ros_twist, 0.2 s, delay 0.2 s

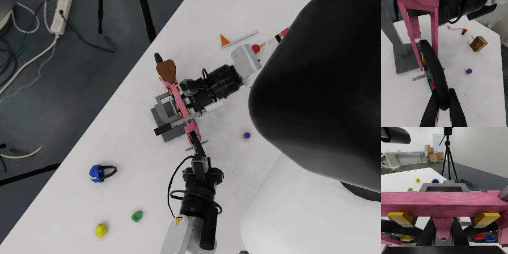R 321 -32 171, 48 81 -34, 86 -52 0, 22. L 156 70 132, 34 -79 -51, -79 -53 29, 16. Camera 187 109 928, 9 -13 -99, -82 -57 0

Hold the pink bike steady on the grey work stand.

right_twist: {linear: {x: 0.000, y: 0.000, z: 0.000}, angular: {x: 0.00, y: 0.00, z: 0.00}}
right_gripper: {position: 0.000}
left_twist: {linear: {x: 0.031, y: -0.021, z: -0.005}, angular: {x: 0.00, y: 0.00, z: 0.00}}
left_gripper: {position: 0.000}
